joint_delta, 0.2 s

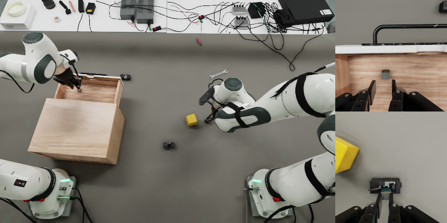R joints 25 7 9 -152 -4 158 -8, 345 -281 56, 0 0 -100, 72 -69 0, 16. L joints -12 -4 3 -142 0 139 -4, 462 449 176, 0 -1 -100, -8 -100 1, 30. Camera -54 -17 1074, 39 -1 -92, 0 -100 1

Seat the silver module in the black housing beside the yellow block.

R502507498501494506509484 L500500500500500500500501
